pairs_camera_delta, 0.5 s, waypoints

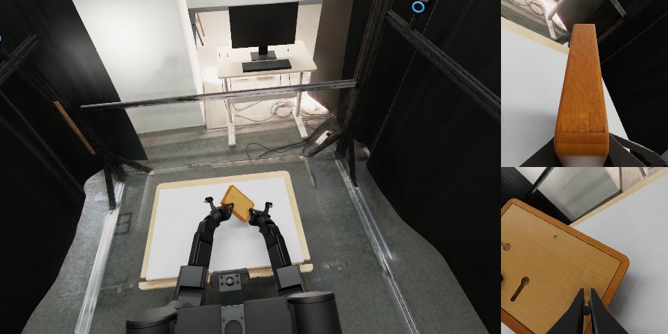R 4 221 1310, -51 -43 74, 74 21 64, 6. L -99 192 1278, 57 -44 69, 64 -29 -71, 21. Camera 1202, -3 -65 -76

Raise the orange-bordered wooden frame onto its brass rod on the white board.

R: position x=+8 y=-17 z=+2 rotation rx=+8.9 ry=-10.8 rz=+15.9 grip=-6 | L: position x=+33 y=-39 z=-26 rotation rx=+9.2 ry=-10.8 rz=+17.0 grip=-21
